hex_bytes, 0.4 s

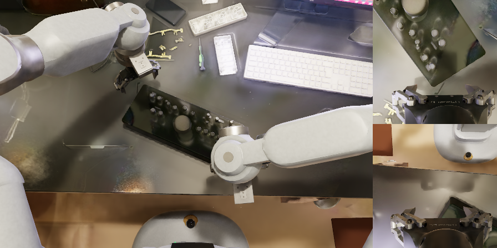R 137 856 139, 15 98 11, -99 16 -7, 102. L -158 887 400, -3 100 -4, -86 -5 -51, 102. Camera 962, -1 96 29, 100 1 0

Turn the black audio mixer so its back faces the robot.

8105BD6C57FF7FD7FF0007F87DA9EE80F81881C000
